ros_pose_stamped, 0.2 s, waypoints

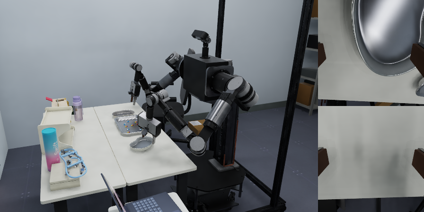R 390 -479 55, 19 -1 -98, -2 -100 1, 74. L 485 233 67, -6 -34 -94, 54 -80 26, 74. Camera 945 1677 829, -32 -88 -34, -94 34 0
right_pose: {position: {x: 0.3904, y: -0.4790, z: 0.0551}, orientation: {x: 0.995, y: -0.008, z: 0.098, w: 0.005}}
right_gripper: {position: 0.0740}
left_pose: {position: {x: 0.4848, y: 0.2330, z: 0.0673}, orientation: {x: 0.947, y: 0.270, z: -0.079, w: 0.158}}
left_gripper: {position: 0.0740}

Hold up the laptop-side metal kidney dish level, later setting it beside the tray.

left_pose: {position: {x: 0.4844, y: 0.2334, z: 0.0673}, orientation: {x: 0.946, y: 0.270, z: -0.079, w: 0.158}}
left_gripper: {position: 0.0683}
